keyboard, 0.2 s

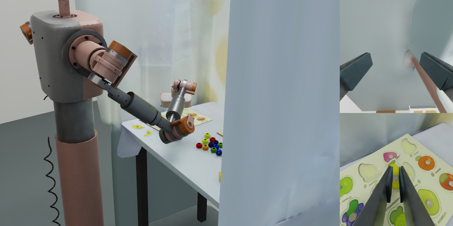R 29 805 1946, 0 70 71, 100 1 -1, 9. L -237 770 2205, -3 100 -1, 56 0 -83, 78. Camera 860, 0 39 92, 100 0 0

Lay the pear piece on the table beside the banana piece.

R> a9 f1 s27 x8
